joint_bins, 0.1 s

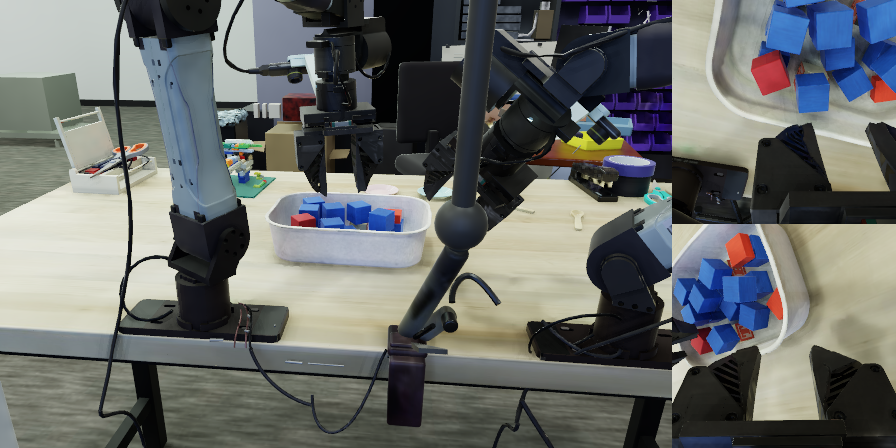R joints 69 44 34 -43 24 93, 158 -52 110, 58 37 -72, -33 -70 -63, 42. L joints -34 84 73 -75 0 -49, 218 102 123, 5 -4 -100, 27 -96 5, 44. Camera -547 22 349, 93 10 -36, 11 -99 0

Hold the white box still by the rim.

127 129 127 131 127 128 114 128 129 127 129 128 127 118
